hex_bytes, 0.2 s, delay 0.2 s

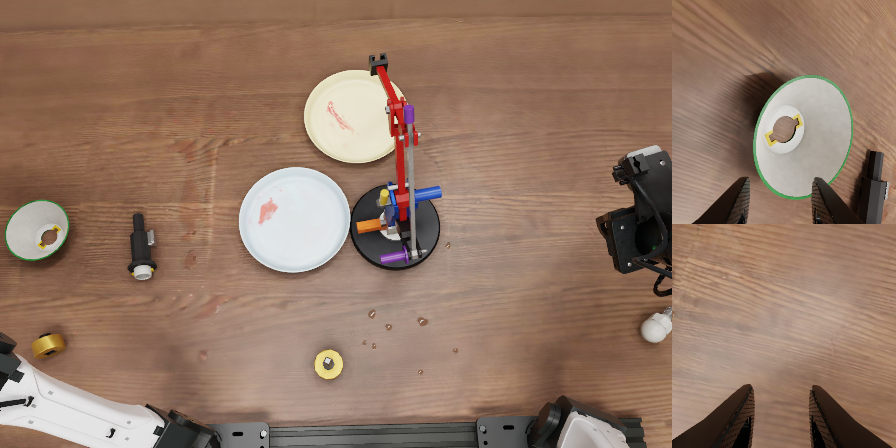R 348 707 242, -11 87 48, 96 -3 29, 28. L -547 813 249, 27 81 52, 74 -52 42, 31. Camera 917, -1 95 32, 100 1 0

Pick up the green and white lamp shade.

800800800800800800B367F47E27F78037F77F8AA6
